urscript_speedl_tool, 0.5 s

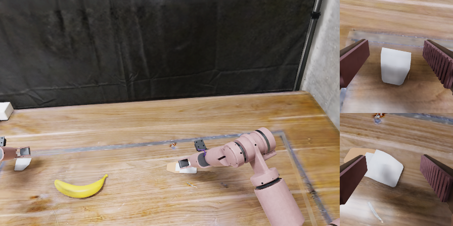R 62 719 600, -20 77 61, 95 0 32, 66. L -542 719 638, -10 73 68, 98 -3 18, 65. Camera 768, -2 65 76, 100 2 0

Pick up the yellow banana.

speedl(in_tool([0.000, 0.000, 0.000, 0.00, 0.00, 0.00]), a=5) # right
rq_move(48) # right
speedl(in_tool([-0.062, 0.063, -0.036, 0.05, -0.56, -1.01]), a=5) # left
rq_move(50) # left
